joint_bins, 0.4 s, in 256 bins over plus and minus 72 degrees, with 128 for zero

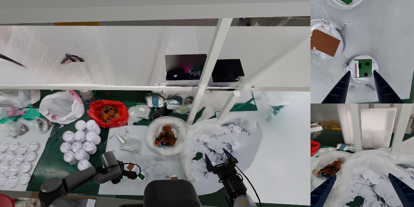R joints 30 -12 -29 -130 97 -45 34, 333 -316 225, 92 25 -30, 26 -97 -3, 101. L joints -39 61 -63 -115 -125 -74 -52, 265 234 33, 0 0 -100, -98 18 0, 43. Camera 72 7 1299, 47 0 -88, -3 -100 -1

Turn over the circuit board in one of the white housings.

128 128 128 128 128 128 128 255 126 128 124 130 128 131 127 107
